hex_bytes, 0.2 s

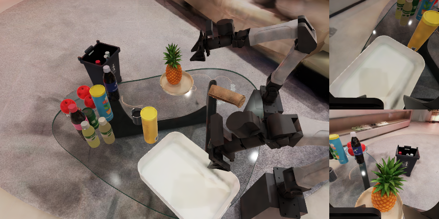R 147 672 890, -93 35 14, 15 0 99, 73. L 160 659 315, -70 70 9, 14 0 99, 73. Camera 869, 0 78 62, 100 0 0

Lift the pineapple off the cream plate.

80080080080080080003480080080080080080003B
